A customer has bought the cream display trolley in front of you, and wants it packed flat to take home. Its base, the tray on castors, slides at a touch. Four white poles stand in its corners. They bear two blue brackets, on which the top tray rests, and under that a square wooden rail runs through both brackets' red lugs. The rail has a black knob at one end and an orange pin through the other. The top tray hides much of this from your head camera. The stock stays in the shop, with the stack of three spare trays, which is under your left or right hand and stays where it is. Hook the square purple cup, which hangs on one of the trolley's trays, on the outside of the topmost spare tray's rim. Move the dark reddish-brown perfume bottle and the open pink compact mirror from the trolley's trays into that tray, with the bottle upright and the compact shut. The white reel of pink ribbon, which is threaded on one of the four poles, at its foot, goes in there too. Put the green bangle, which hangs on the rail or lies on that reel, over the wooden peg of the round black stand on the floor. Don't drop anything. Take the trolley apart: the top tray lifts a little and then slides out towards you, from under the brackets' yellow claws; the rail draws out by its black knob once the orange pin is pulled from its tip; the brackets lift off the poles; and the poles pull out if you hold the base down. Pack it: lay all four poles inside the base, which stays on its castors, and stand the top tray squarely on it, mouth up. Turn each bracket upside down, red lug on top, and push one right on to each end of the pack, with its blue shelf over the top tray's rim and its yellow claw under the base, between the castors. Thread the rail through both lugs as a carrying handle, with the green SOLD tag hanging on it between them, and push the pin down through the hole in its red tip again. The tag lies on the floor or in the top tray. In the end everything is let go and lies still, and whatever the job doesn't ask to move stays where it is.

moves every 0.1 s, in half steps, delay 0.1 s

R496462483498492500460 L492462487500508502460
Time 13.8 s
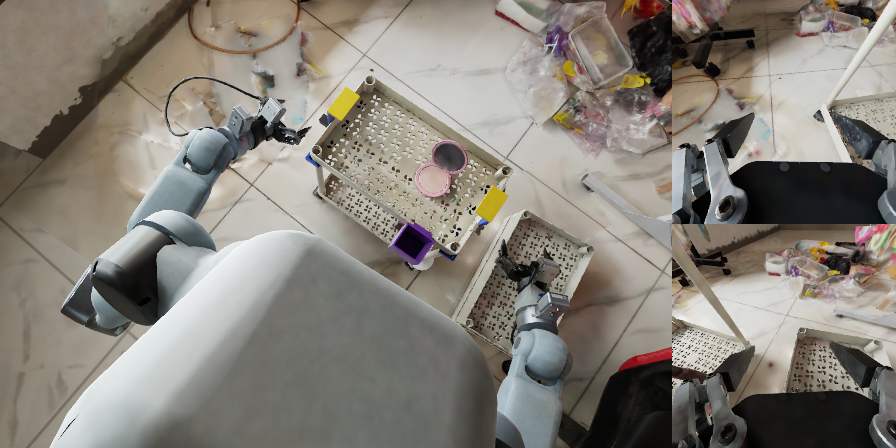C581 R614741276522557580597499474102e557673138 L473742363559558557570500428101e389683240

R492424469496486502460 L483422476498518504460
R495402461494482499460 L477396475500522504460
R493402461494482499477 L477394475502522504477
R491404461494482501488 L478400469500522504489
R488402462494482501495e525420463 L480400469500522504500e437424521
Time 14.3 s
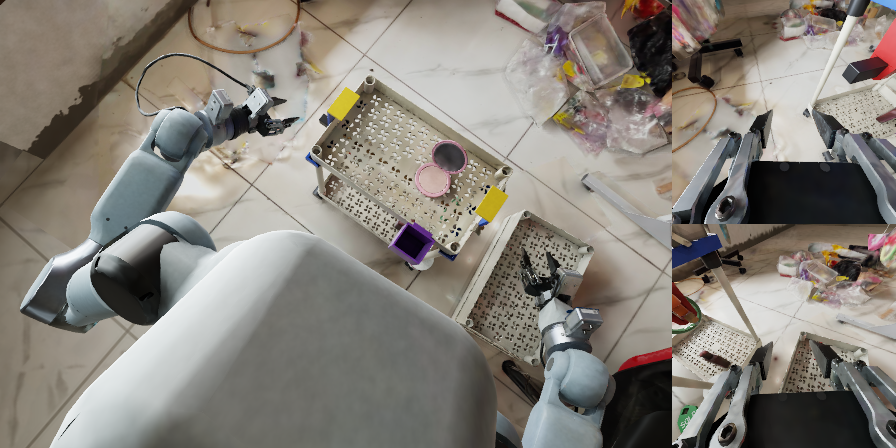C581 R612722269511560579599500487053e562661130 L469723357566560545557499418053e378673242

R484402468494480499500e524420467 L484400468499520506500e439422523
R475404471494480497500 L486402464499520508500
R471404476494480497500 L492400463499520508500
R468404480494480497500e514440484 L494400465499520508500
R470402482494480497500e520438486 L496400463501520506500e463428526
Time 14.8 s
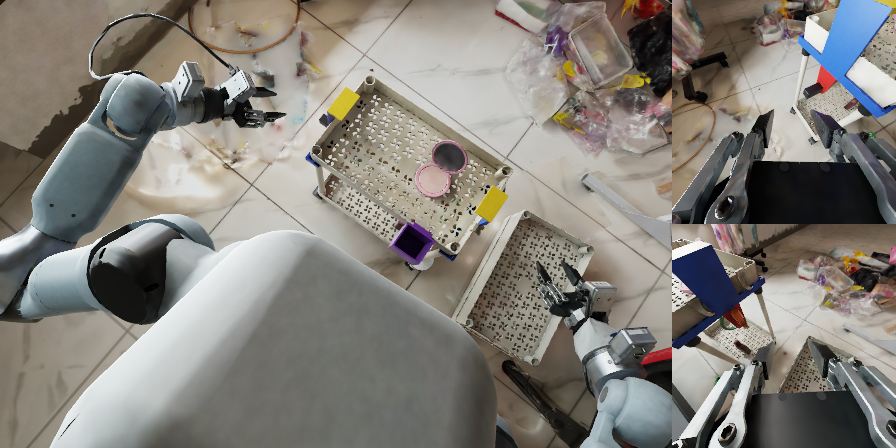C581 R606698261497564577600500504050e565646124 L466699347570564531542499409051e367657247

R468406478492480497500 L494402465501520506500e463422526
R483442488494490497500 L495444477499512506500
R496478498e504486498 L497480496
hold
hold
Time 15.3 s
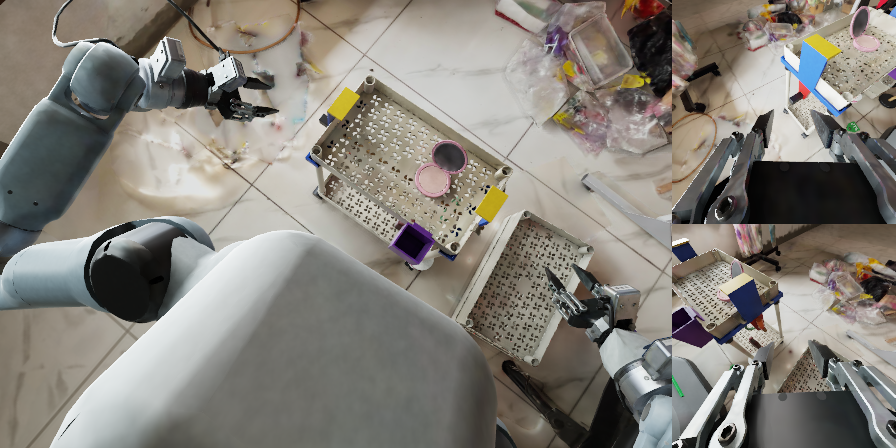C581 R602683258490567573599500514050e568638122 L466684342571567524532500405051e361646251

hold
hold
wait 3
R473502503510490501486 L527492495502516502460
R445504503518480502486 L552484490503532504460
R432512498516478504490 L564480490505536505460e487440605
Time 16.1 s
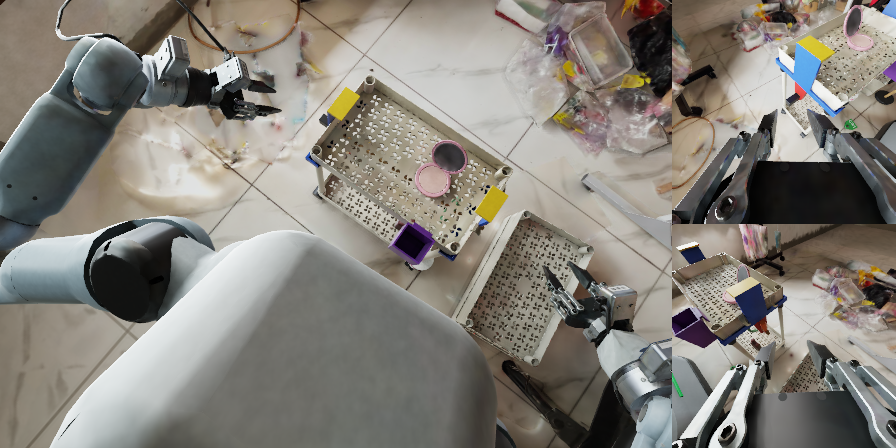C581 R598683259486563576598498519043e567637122 L469682341572567518525500403032e361644256

R432508500514478504500e485486490 L561480491503534504478e495434604
R431506502512478501500e493486493 L560486491501532506492
R429508502510478501500 L561486493502530504500
R425508503508476503500 L565490492502530502500
R425506503504476502500 L567490492502530502500
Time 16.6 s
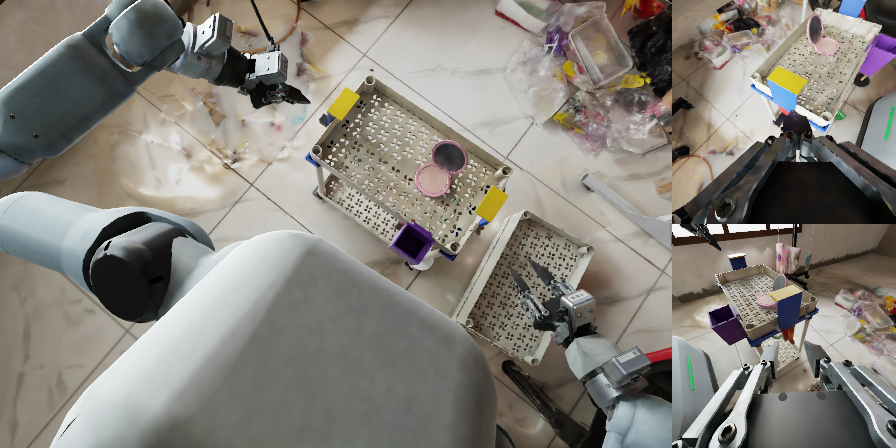C581 R581684260470553579592496538037e564636120 L486678337572570498494503400000e362630282

R433506504502478500500 L561494493502524502500
R431504506502478500500 L563496496502522502500
R427504505502476500500 L567498494500524502500
R429502505502476500500 L563500498500522502500
R431502506500478500500 L561506499500518502500
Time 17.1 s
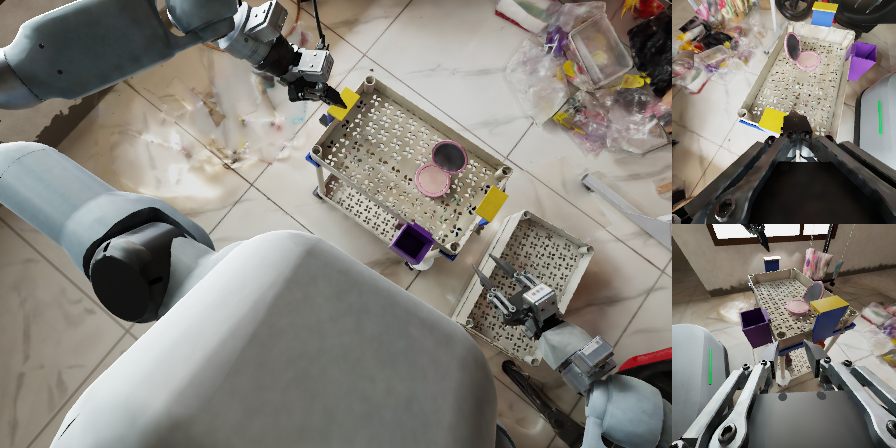C581 R564684262455551573583495555037e570634122 L503675333569570481471503404000e372614305

R429502505498476498500 L565508496500518500500
R431500506498478498500 L563508496500518500500
R431500506498478498500 L563508498500516502500
R429500505496476498500 L568506500500516502500
R431500504496478498500 L566504500500516500500
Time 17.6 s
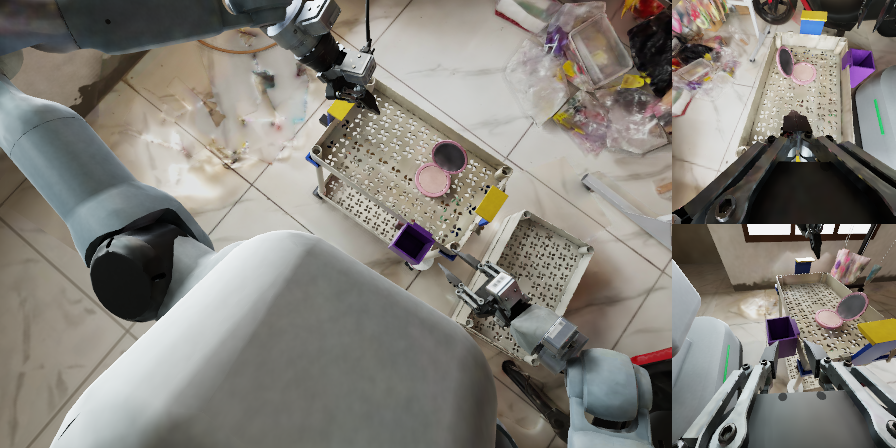C581 R546685263442553562570494571037e581631128 L520677330564571469455501410000e389602322

R433498502497478496500e557486543 L564506502500514500500
R433498502495478495500 L564508500500514500500
R459496503496486498500 L569506498500514500500
R486500498 L570504500500514500500
L568502502500512500500
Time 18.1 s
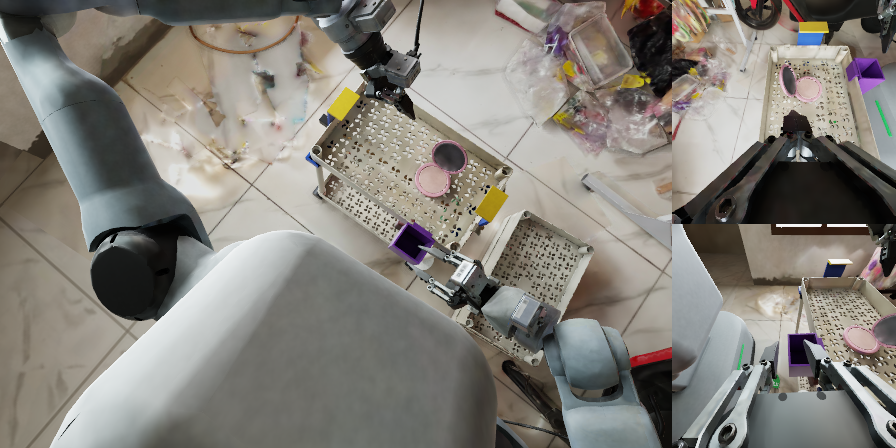C581 R533684264435556550558495581037e594626138 L537678328559571460443501418000e410597333

L566502502500512500500
L560502501500510500500
L554500503500508500500
L544500503500506498500
L526500505
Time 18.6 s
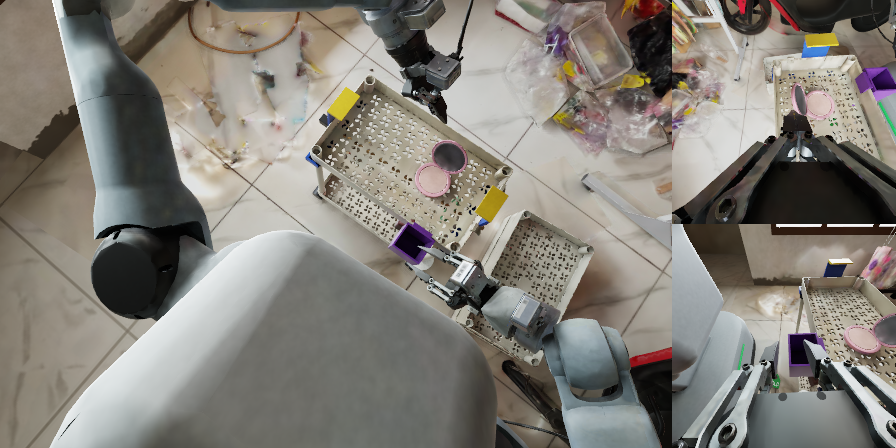C581 R533684264434556550558495581037e594626138 L551678327554571454435500424000e428596338

L520500504500502500500
L522498503500504500500
L524496503
L520498504502502500500
L518498504
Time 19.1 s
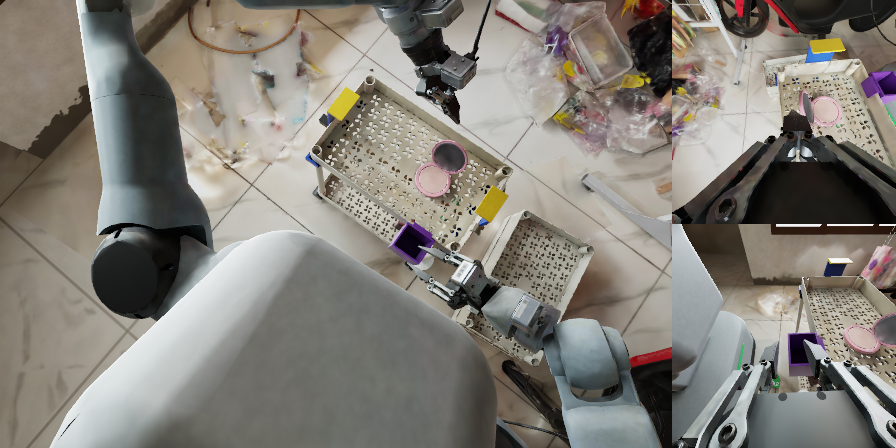C581 R533684264435557550558495581037e594626137 L557678327553571453433500426000e434597340

L516498502500504500500
L516500504
L515500506
L510498503
L503498504
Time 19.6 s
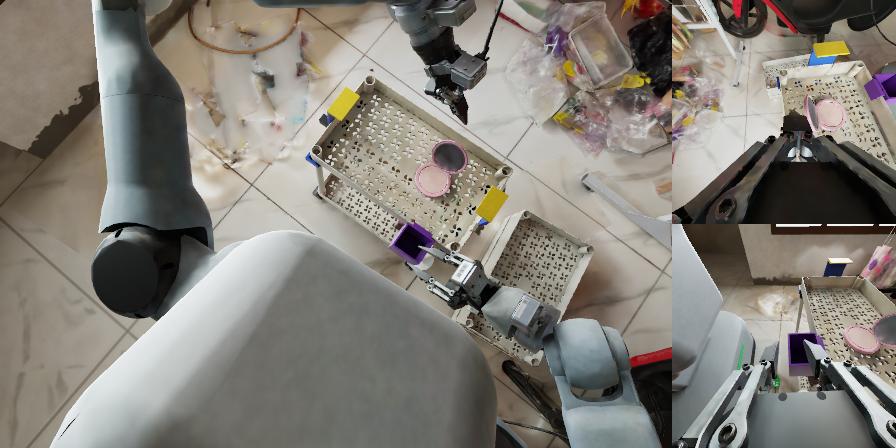C581 R533684264435557550558495581037e595626138 L560678326551571451432500427000e439597340

L502500504
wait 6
R489518509
R478536515
R472548513
R473554509
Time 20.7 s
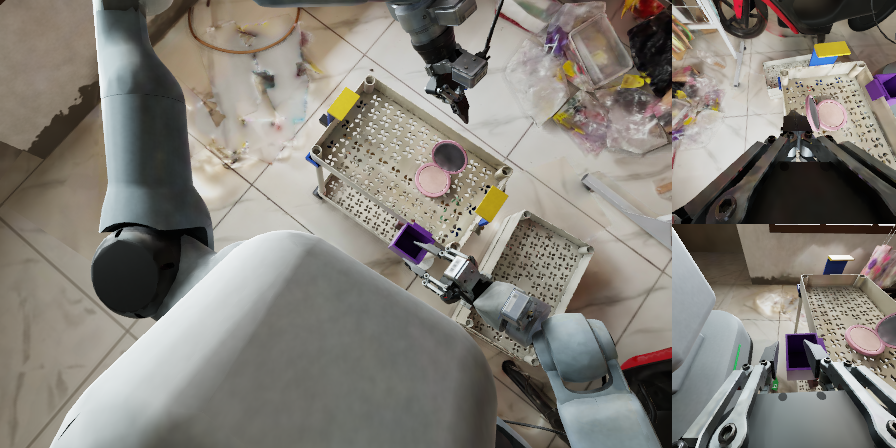C581 R531688267435556551559494581037e599623143 L560678327552571452432500427000e439597340

R479544504
R486532498496500502500
R492518499498502502463
R494510499500500500463
R496504500500500500475
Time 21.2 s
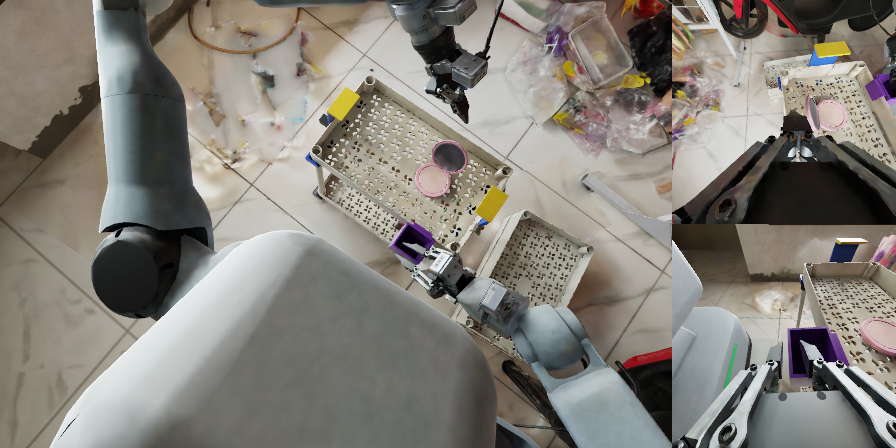C581 R527696268435557551559495581016e607616153 L560678327552571452432500427000e439597340

R498500500500500500494
hold
hold
hold
hold
R498472500 L509524493500494500500
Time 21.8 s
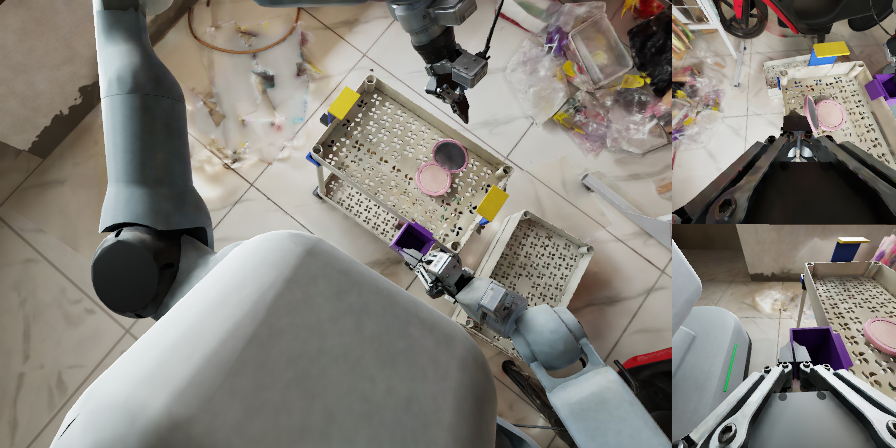C581 R527697268435557551559495581003e607617153 L560678327552571452432500427000e439597340

R498444500 L516550486500488498500
R498426498503500504497 L502560468498492500500
R499428492507500509497 L488556462498494502500
R507456473508508521497 L476536463
R512480453507514529497 L467522458
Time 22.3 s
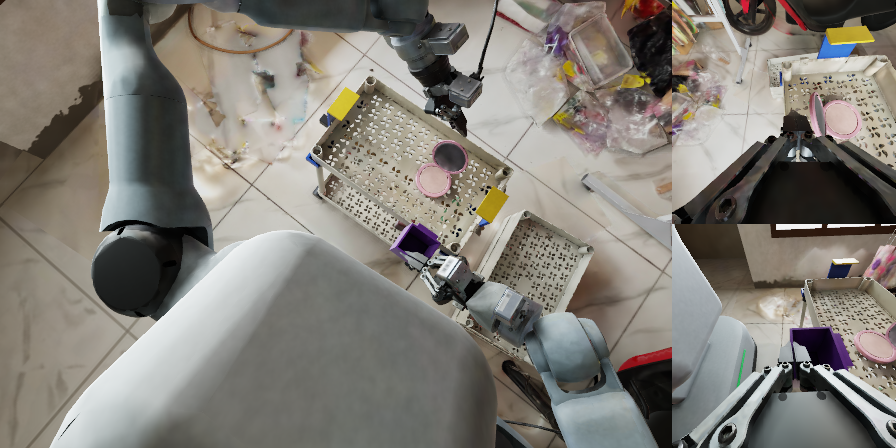C581 R527684265432553551559498580003e597624140 L562688323556570456437501422000e437601341

R522516450496522530497 L465500457
R529534457491524525497 L467484458
R532550466490526519497 L465480455
R532558472488528515497e430504465 L465486453
R529562477486528512497e443504473 L463500453
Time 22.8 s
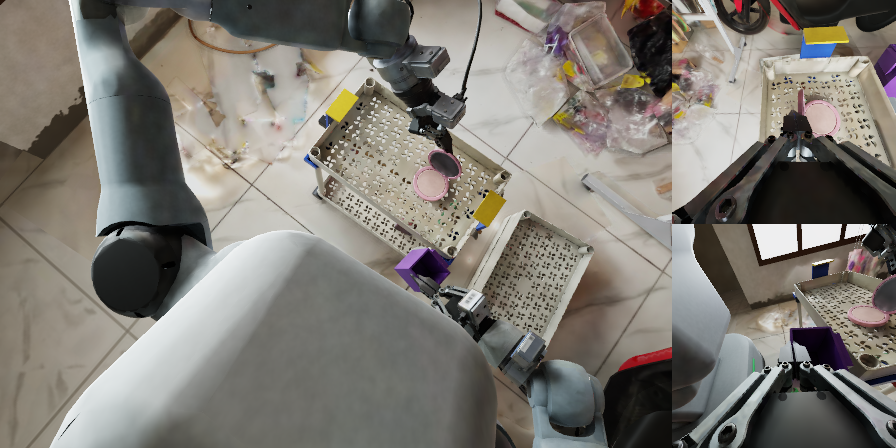C581 R533690255434541563573514567003e572631123 L554687313556570456438501422000e429600340

R528562483487526510497 L463510453
R526562485487526507497 L465524457
R528562487487526505497 L467532460
R526562489489526505497 L475536471
R527564491490526503497 L485536478
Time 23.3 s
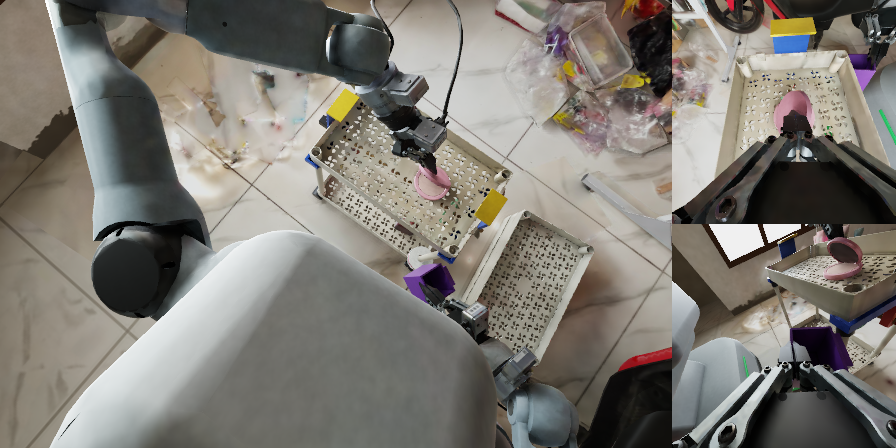C581 R541706251448545573585525546003e561631118 L547691304556570456437501422000e422602338

R527564493490528501497 L493534489
R527562495492528501497 L495534491
R527560495492528499497 L495536491
R531560498492530497497 L495536493
R530558500494530497497 L497522496
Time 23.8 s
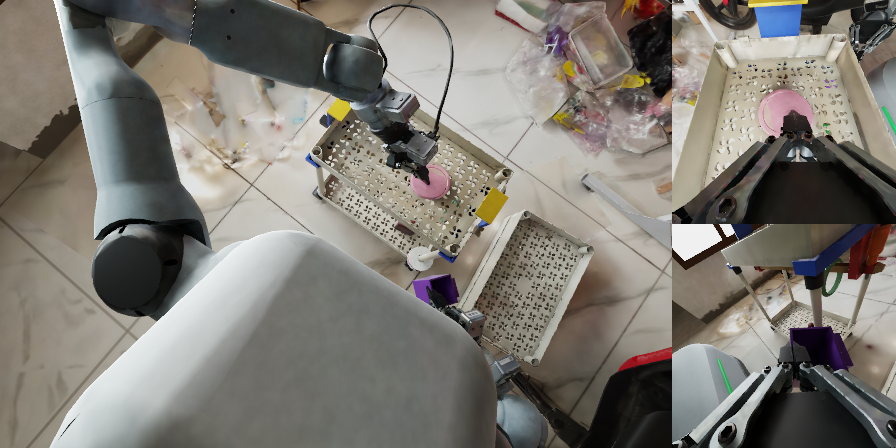C581 R549722249467551579594528521003e552635116 L546699301556570456437501422000e423605339

R532560500496530498497 L494514499
R532554500496528498497 L487484507
R530550502496528498497 L481456510
R522534503498520498497 L485450510
R524538503498520496497 L488444519500500498536e475470487
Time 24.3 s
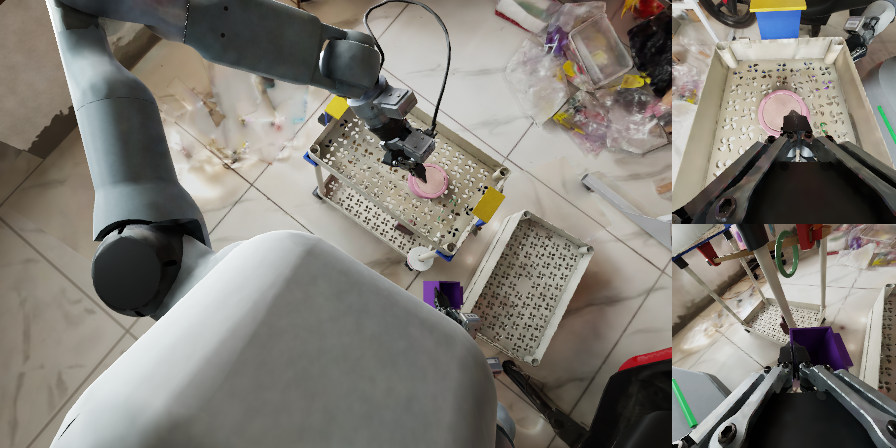C581 R557736249490556582597525495003e540642116 L544696302555570456437500422000e420604338

R536546502499526494497 L480442530500500500536e468470484
R524532503498520496497 L486460529500498498530
R526532505498520496497 L487474541500496498511
R537540507499528492497 L478474552
R544552505499532492497 L475470570500496498500
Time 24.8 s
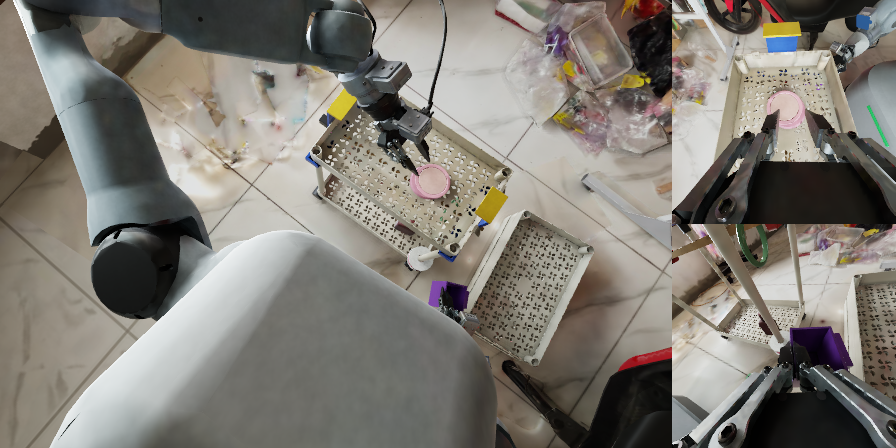C581 R565746249509558581595520475003e531649119 L540686308556570455437500422035e414600335

R543550507501532492497 L475470572500496496500
R547548508499532490497 L475472572500496498500
R547550508499532490497 L475472572500496498500
R527528509501518494497 L485482544
R507508507 L485486540500496498500
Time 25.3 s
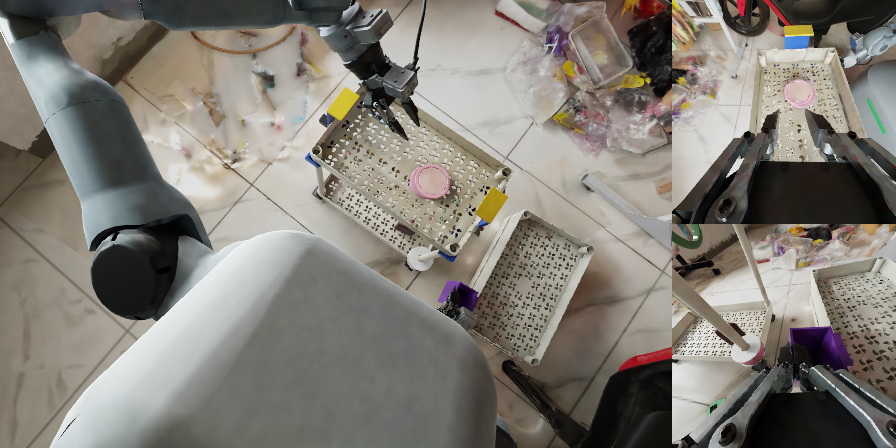C581 R576758249535557574586512450003e518661126 L534679324558568456439500421035e408599333

R502498502e525496493 L484484536
R504498502e531496492 L484482546500496498500
R500498504 L490488529
R500498504 L491490523
R502496504 L491490521
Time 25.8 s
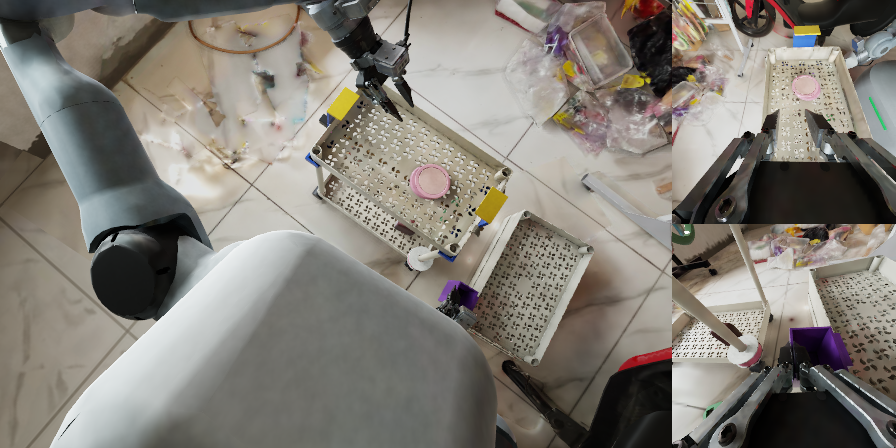C581 R576759249536557574585512449003e521662126 L531676331560567456440501420035e406599332

R502496504 L491490525
L492492519500498500500
Re517498496 L494492517
R502498502e519498496 L494492515
L494490515500498498500
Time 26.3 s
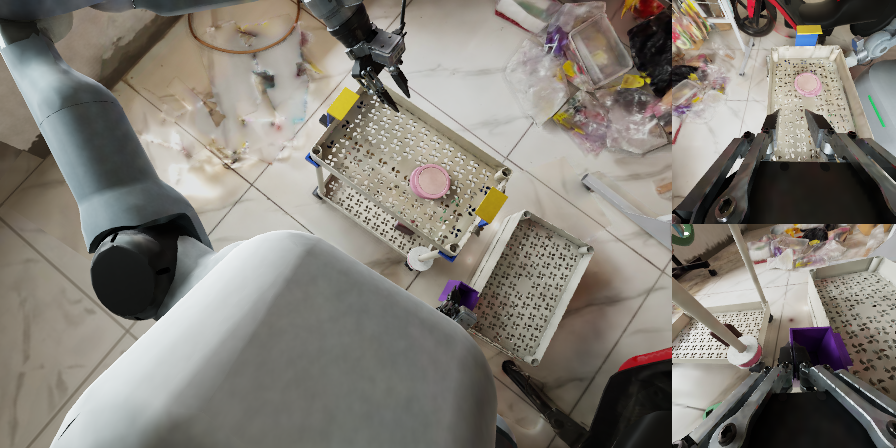C581 R576759249536557574585512449003e522662126 L529675335560567456440500420035e406599332

L494490515
L495494511
L499496506
L500496502
L500496502
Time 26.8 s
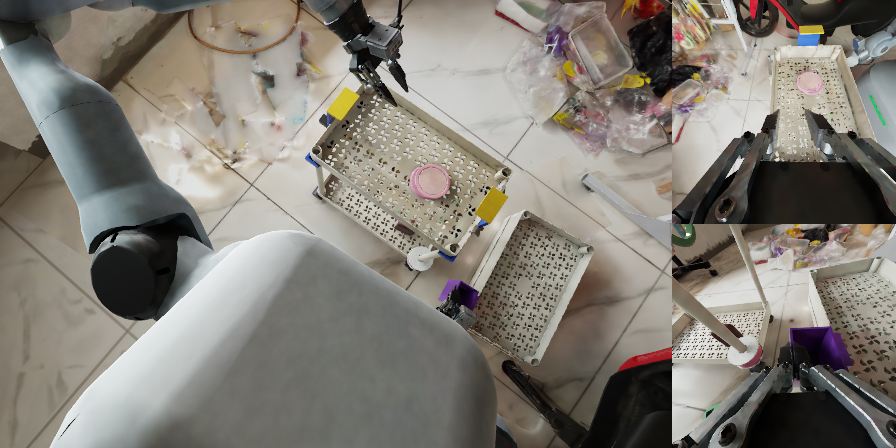C581 R576758250536557574585512449003e523662125 L528674338560567457441501419035e405599331

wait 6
R504502498
R511502495
R511504493
R513504493
R515504494
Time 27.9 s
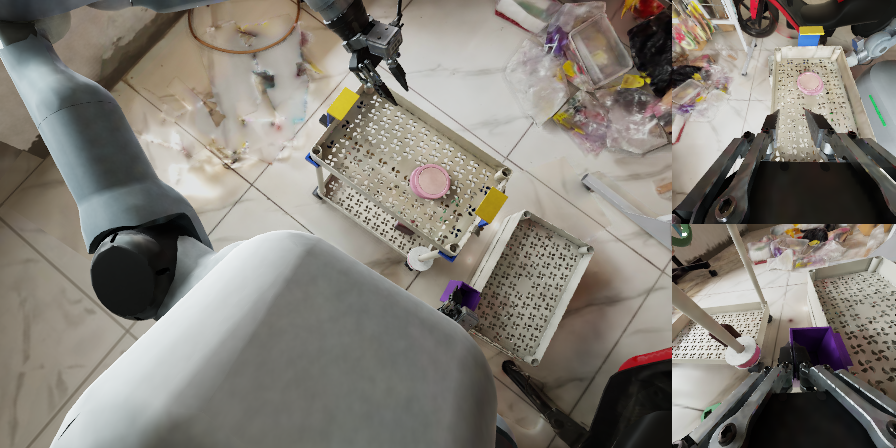C581 R577759249536557574585512449003e524662125 L528673338561567457441501419035e405599331

R515502494
R515502494
R513504493
R513504493
R506508497
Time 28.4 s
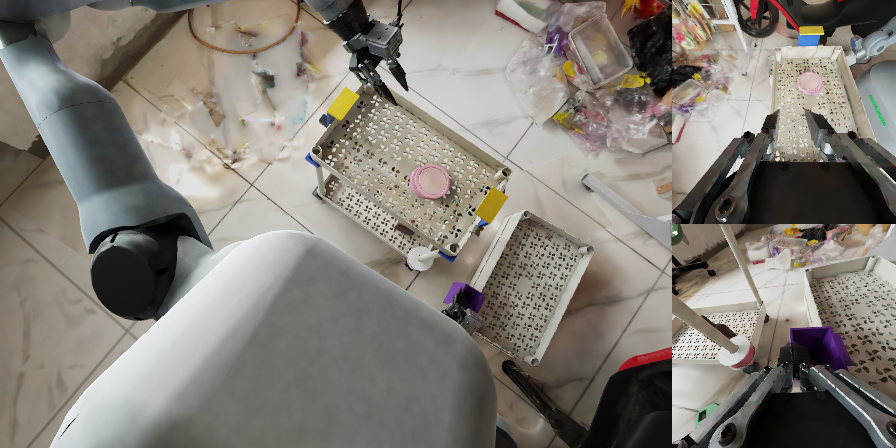C581 R580760248536557574585512449003e525662125 L528673338561567457441501419035e405599331

R502512498
R500512500
R498514500498502498497
R498514500
R498512500
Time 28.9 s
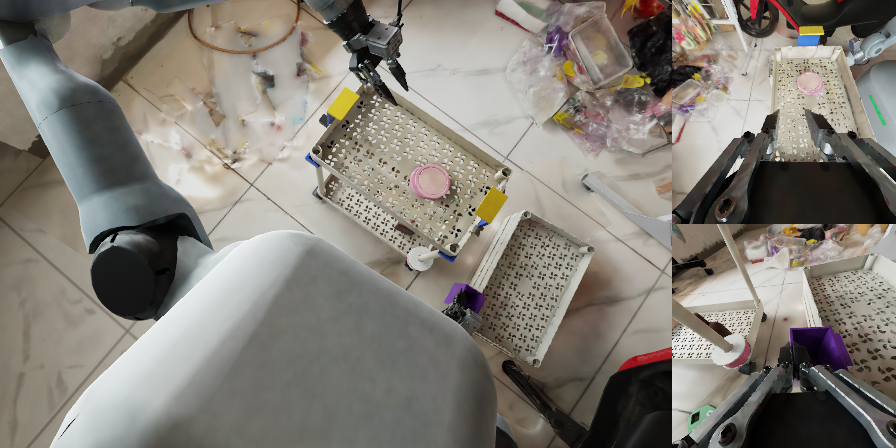C581 R581762247537557574585511449003e525663126 L528673338561567457441501419035e405599331

R500514500497500496497
R498514502495498493497
R496512502
R498514502497500496497
R498516500497500494497
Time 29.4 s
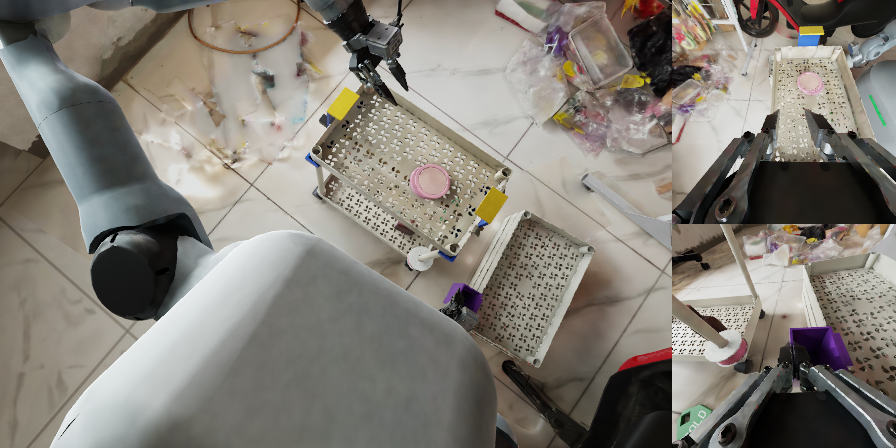C581 R581765248539557572586506449003e524665128 L528673338561567457441501419035e405599331

R496514502497500494497
R498508500
hold
hold
hold
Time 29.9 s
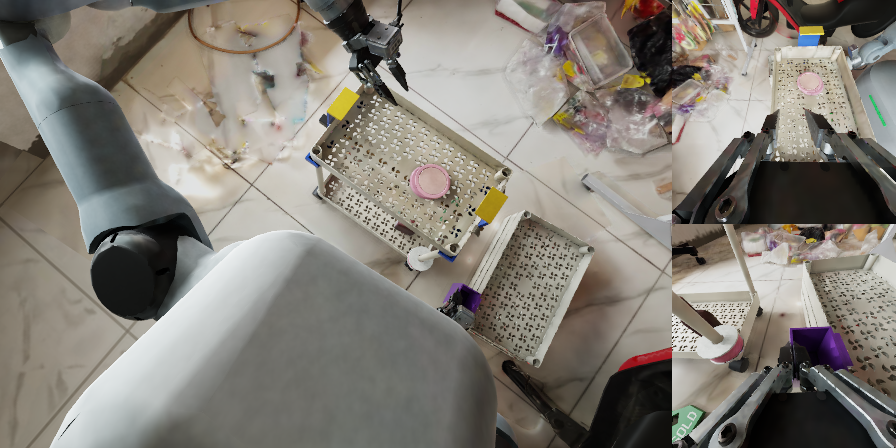C581 R581767248541557571586503448003e524667129 L528673338561567457441501419035e405599331

R498500500500500500527
R498500500500500500527
R498500500500500500522
R500500500500500500507
hold
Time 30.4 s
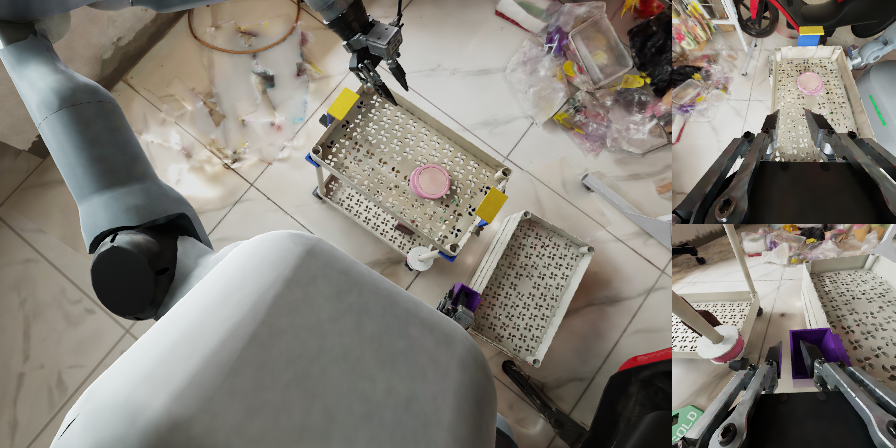C581 R580767248541557571586503449028e523666128 L528673338561567457441501419035e405599331

hold
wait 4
R495466491
R490432483
R486412484500488502540
R487412492498476500540
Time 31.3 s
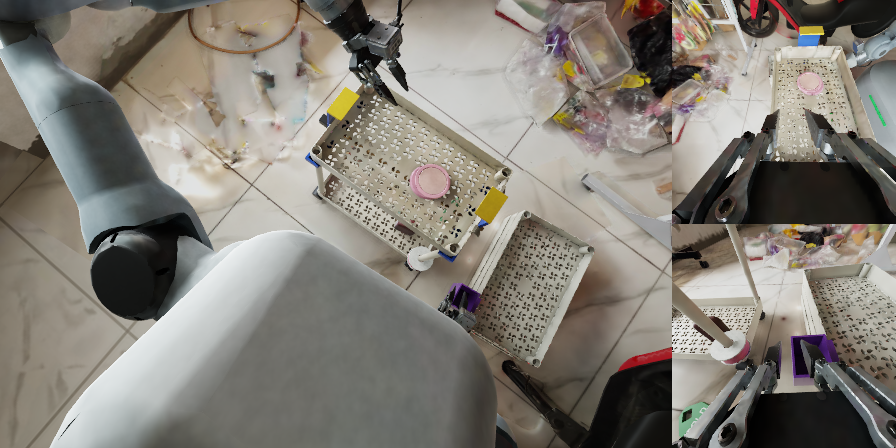C581 R579759246540557572586503450034e524661125 L528673338561567457441501419035e405599331

R494408501496466498540
R491410507496462498540
R495408511497460496529
R494410513497460496516
R496406518497460496505
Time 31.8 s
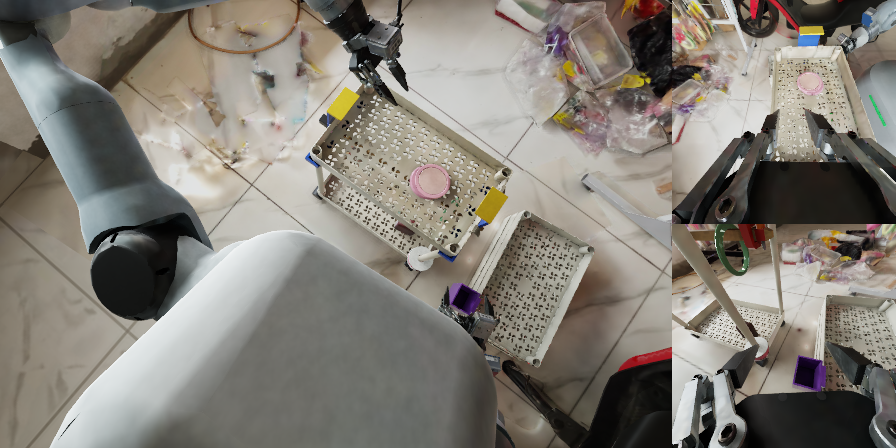C581 R576737248517559579598501478096e541642117 L528673338561567457441501419035e405599331

R496406520495460495500
R495404526493460493500
R493402527493460493500
R490400533495460493500
R489400537493460493500
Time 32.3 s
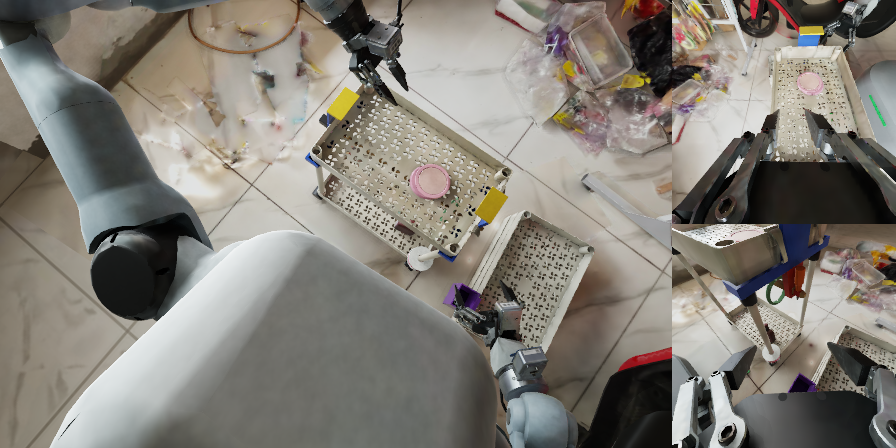C581 R573714254490563577599498514098e559628117 L528673338561567457441501419035e405599331

R487402543493460491500
R484402548493460491500
R482412550493462491500
R482420552493464491500
R480434550495468493500
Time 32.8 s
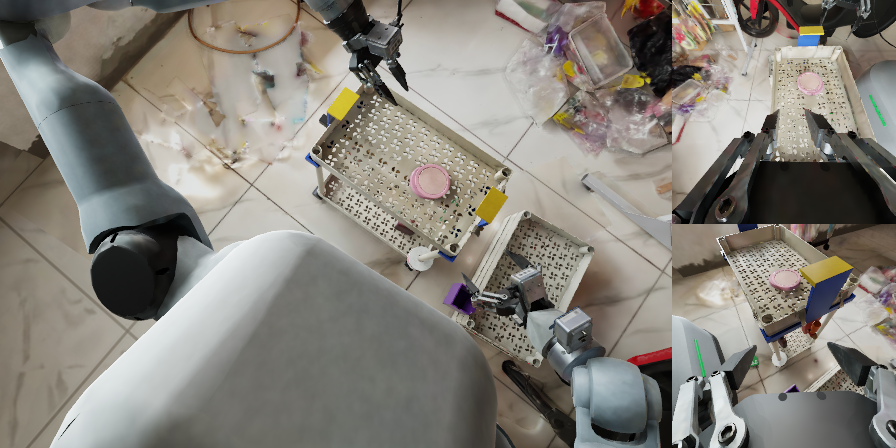C581 R568692264468570564588497547098e580626127 L528673338561567457441501419035e405599331

R484442548495472493500
R482452548493470493500
R479454554493468493500
R477464558493468493500
R477470560493466493500
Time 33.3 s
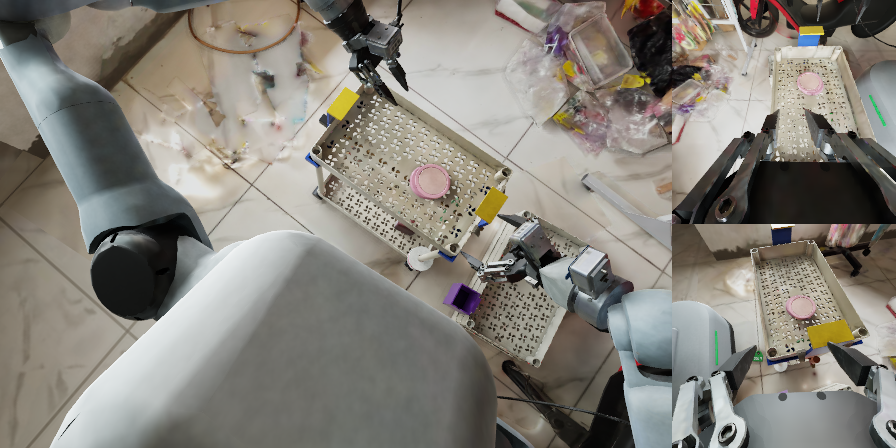C581 R561679276455575548571497570098e604618150 L528673338561567457441501419035e405599331

R474484561491464491500
R476494568493464491500
R476508566493464491500
R480520564493466491500
R483530556493470491500
